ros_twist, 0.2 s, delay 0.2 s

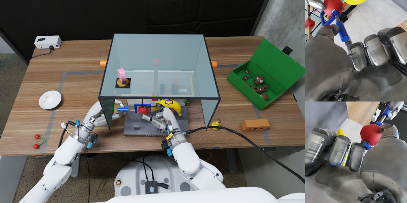R 400 41 169, 33 89 -31, -77 44 46, 43, tips -65 -139 231, -64 -194 231, -28 -145 132, -7 -147 129, 13 -153 122. L 414 126 178, -4 -100 -9, 100 -3 -9, 9, tips -62 158 214, -64 177 216, -33 152 123, -12 153 120, 8 160 113. Camera 33 31 868, 51 -3 -86, -7 -100 0

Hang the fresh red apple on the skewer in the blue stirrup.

right_twist: {linear: {x: 0.000, y: 0.000, z: 0.000}, angular: {x: 0.00, y: 0.00, z: 0.00}}
right_gripper: {position: 0.000}
right_thumb: {thumb_x: 0.000, thumb_y: 0.000, thumb_z: 0.000}
right_index: {index_x: 0.000, index_y: 0.000, index_z: 0.000}
right_middle: {middle_x: 0.000, middle_y: 0.000, middle_z: 0.000}
right_ring: {ring_x: 0.000, ring_y: 0.000, ring_z: 0.000}
right_little: {little_x: 0.000, little_y: 0.000, little_z: 0.000}
left_twist: {linear: {x: -0.003, y: -0.031, z: 0.001}, angular: {x: 0.00, y: 0.00, z: 0.00}}
left_gripper: {position: 0.000}
left_thumb: {thumb_x: 0.000, thumb_y: 0.000, thumb_z: 0.000}
left_index: {index_x: 0.000, index_y: 0.000, index_z: 0.000}
left_middle: {middle_x: 0.000, middle_y: 0.000, middle_z: 0.000}
left_ring: {ring_x: 0.000, ring_y: 0.000, ring_z: 0.000}
left_little: {little_x: 0.000, little_y: 0.000, little_z: 0.000}
